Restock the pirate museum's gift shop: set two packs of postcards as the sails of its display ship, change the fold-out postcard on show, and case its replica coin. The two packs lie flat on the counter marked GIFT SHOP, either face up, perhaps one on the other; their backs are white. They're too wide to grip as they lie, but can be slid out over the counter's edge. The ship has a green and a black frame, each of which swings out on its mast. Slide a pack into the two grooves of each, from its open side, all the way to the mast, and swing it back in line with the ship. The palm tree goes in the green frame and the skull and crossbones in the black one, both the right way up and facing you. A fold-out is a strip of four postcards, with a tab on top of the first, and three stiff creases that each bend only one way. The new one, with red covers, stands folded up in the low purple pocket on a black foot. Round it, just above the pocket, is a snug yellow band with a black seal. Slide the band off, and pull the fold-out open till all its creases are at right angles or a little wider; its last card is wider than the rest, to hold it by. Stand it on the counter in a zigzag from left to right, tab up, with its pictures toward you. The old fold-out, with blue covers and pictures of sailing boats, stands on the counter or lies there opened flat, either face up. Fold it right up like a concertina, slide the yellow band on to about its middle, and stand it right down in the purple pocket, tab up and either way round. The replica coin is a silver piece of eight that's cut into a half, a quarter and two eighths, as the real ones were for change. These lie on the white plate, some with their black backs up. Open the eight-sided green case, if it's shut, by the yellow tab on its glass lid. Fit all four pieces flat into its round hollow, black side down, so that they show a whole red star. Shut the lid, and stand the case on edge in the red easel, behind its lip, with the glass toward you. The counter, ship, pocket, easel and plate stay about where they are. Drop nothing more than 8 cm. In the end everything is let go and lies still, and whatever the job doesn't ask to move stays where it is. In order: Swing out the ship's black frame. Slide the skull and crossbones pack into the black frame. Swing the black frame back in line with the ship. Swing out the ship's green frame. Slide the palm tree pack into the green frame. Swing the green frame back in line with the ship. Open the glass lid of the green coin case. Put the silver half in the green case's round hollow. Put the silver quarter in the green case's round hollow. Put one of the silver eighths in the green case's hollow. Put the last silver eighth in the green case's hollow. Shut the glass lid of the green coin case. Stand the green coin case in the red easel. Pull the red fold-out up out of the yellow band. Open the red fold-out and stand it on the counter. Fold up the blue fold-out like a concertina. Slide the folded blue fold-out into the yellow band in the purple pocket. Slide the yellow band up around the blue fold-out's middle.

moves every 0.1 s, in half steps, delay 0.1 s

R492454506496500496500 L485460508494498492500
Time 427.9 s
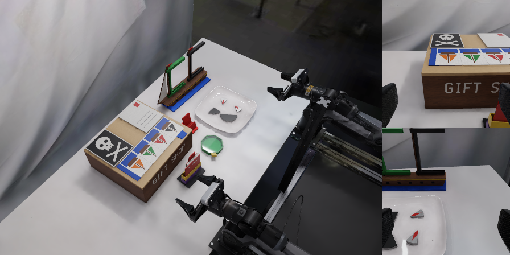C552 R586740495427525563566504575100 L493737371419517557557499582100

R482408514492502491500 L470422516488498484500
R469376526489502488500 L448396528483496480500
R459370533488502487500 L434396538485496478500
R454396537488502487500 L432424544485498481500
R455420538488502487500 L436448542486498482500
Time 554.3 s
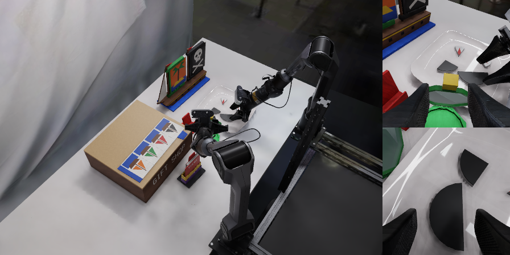C552 R543777483437577508511498599054 L515752457517543589598488487038

L505516510497510521500
L503512508498508517500
L500506506499504510500
L499500504499502507500
L499498504
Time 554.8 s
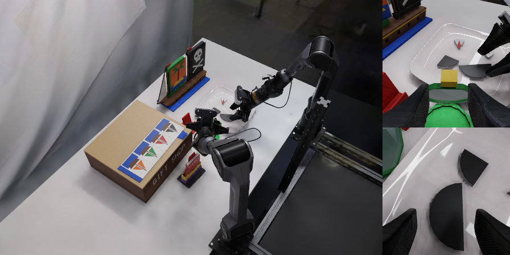C552 R543777483437577508511498599054 L516754458517546587598497483038

L497498503
L497496503
L497498503
L499498501
hold
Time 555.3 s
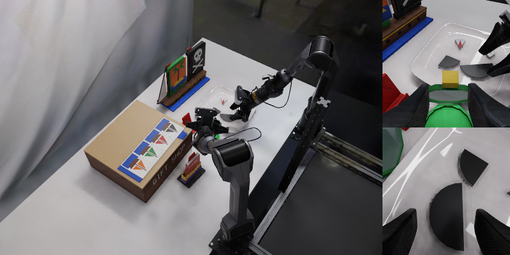C552 R543777483437577508511498599054 L516754459516547587598498482038

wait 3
L507508517
L512516532
L511522542
L508522542
L503516532
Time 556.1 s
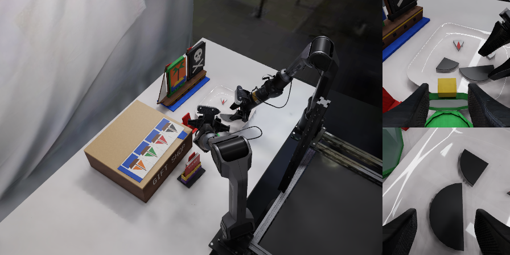C552 R543777483437577508511498599054 L518757464517547586598500480038

L501512523
L498506511
L497504506
L497502503500496494486
L499502501500498494486
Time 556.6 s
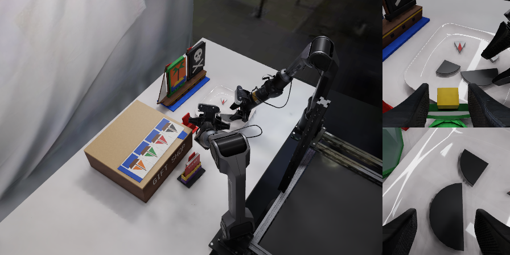C552 R543777483437577508511498599054 L518759467517547586598500481035

L499500501501498496493
hold
hold
hold
L500498500500498497485
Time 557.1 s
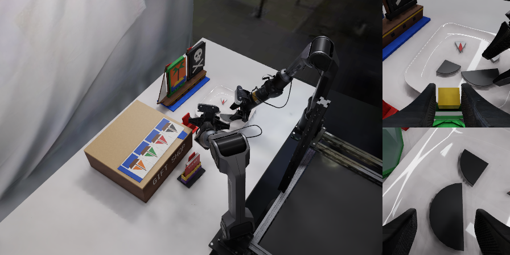C552 R543777483436577508511498599054 L518759467517547586598499481025

L500498500501500499485
L500498500501500499491
L500498500501500499491
L500500500501500499491
L501500501
L503498500
L503498500499498499490
L500498500499494499490
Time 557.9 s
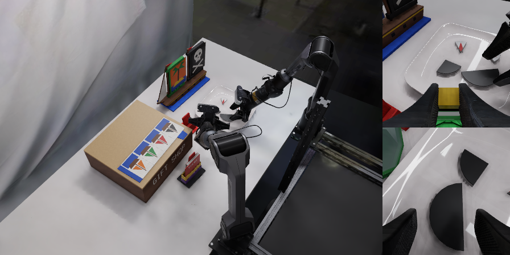C552 R543777483436577508511498599054 L518759467517547587598499482020

L499498499496484499490
L500498497492476500490
L500498494489472501490
L498498493489470501490
L497498489489470501490
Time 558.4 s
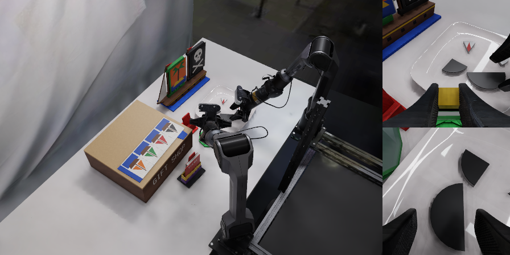C552 R543777483436577508511498599054 L517759468506550587600498494020

L495498488489468501490
L494498489484472499490
L495498490482476500490
L497500500473486497490
L502500507464494498490
